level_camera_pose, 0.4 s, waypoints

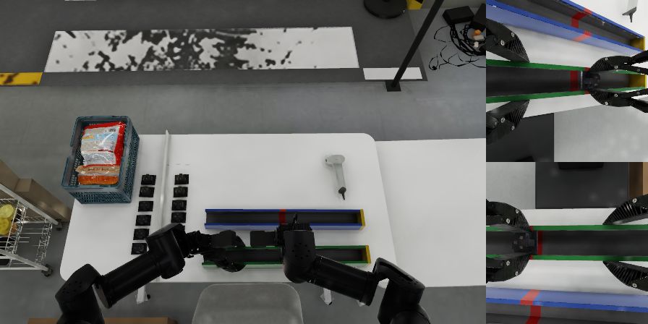R 126 1287 290, -1 100 0, -1 0 100, 32. L -20 1309 289, 62 79 1, 1 0 -100, 62. Camera 1362, -1 90 45, 100 1 0
R532822322499600500499500600032 L495827322562579501501500400062

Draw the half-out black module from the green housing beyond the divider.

R537822323499600500499500600091 L500824322562579501501500400078
